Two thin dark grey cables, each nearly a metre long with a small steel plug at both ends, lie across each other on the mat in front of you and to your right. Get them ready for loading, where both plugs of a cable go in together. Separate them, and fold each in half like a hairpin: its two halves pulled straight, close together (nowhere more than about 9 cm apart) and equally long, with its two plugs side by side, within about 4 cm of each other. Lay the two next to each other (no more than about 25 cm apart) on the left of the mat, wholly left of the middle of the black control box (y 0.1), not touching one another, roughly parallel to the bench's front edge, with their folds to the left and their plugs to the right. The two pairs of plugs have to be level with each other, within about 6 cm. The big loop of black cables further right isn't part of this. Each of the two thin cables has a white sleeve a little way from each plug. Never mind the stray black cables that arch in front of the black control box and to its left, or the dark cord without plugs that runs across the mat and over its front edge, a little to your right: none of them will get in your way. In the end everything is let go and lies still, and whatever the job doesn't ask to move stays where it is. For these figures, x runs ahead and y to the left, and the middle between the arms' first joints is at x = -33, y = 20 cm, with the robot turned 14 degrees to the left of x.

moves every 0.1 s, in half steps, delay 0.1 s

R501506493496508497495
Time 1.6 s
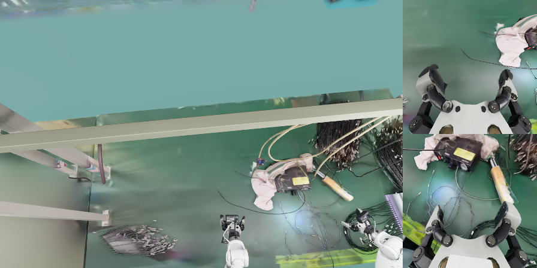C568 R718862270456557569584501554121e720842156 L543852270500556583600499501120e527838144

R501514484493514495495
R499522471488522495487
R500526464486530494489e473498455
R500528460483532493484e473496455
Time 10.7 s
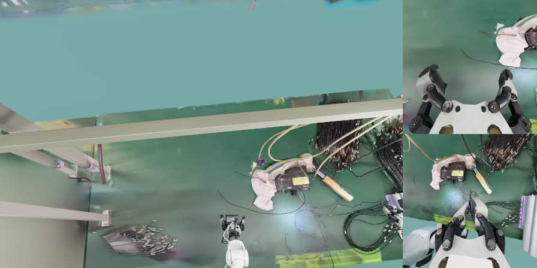C568 R730799276475572565596513523002e754799175 L543852270500556583600499501120e527838144

hold
hold
hold
hold
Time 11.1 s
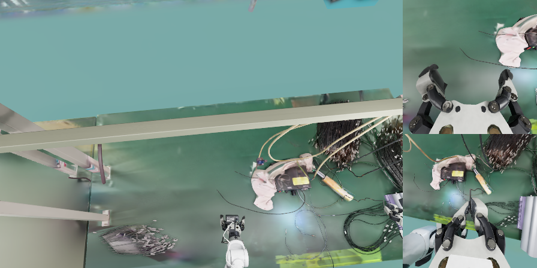C568 R730799276475572565596513523002e754798175 L543852270500556583600499501120e527838144

hold
hold
hold
hold
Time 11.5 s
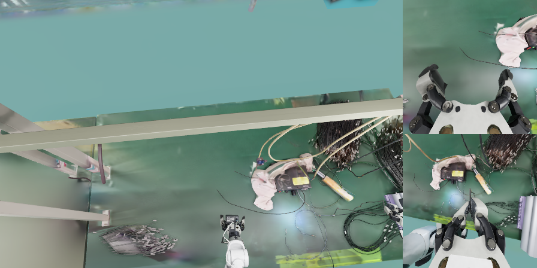C568 R730799276475572565596513523002e754798175 L543852270500556583600499501120e527838144

hold
hold
hold
hold
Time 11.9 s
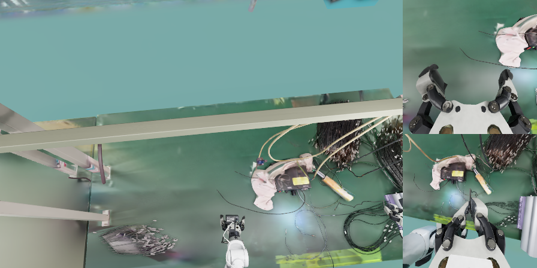C568 R730799276475572564596513523002e754798175 L543852270500556583600499501120e527838144

hold
hold
hold
hold
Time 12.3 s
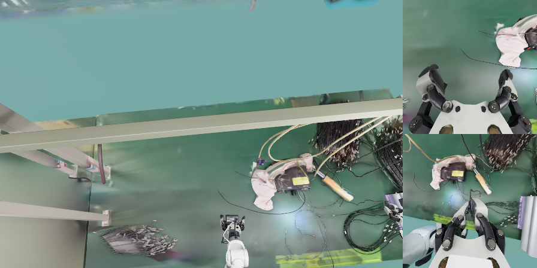C568 R730799276475572564596513523002e754798175 L543852270500556583600499501120e527838144

hold
hold
hold
hold
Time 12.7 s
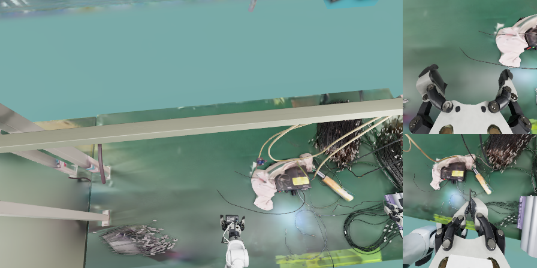C568 R730799276475572564596513523002e754798175 L543852270500556583600499501120e527838144

hold
hold
hold
hold
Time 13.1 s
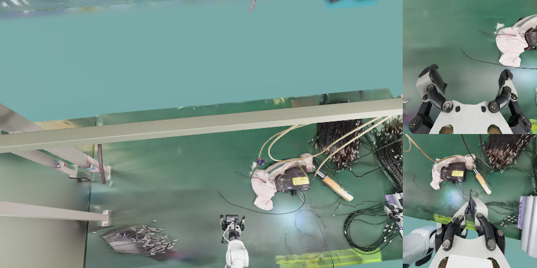C568 R730799276475572564596513523002e754798175 L543852270500556583600499501120e527838144

hold
hold
hold
hold
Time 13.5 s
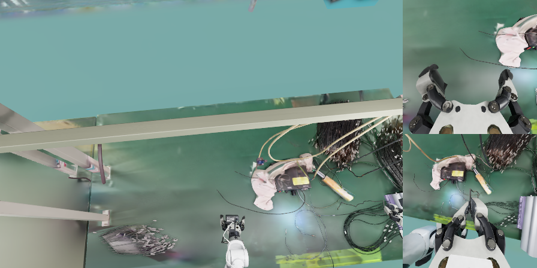C568 R730799276475572564596513523002e754798175 L543852270500556583600499501120e527838144

hold
hold
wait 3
R477496494501496497499
R455492487502492495499
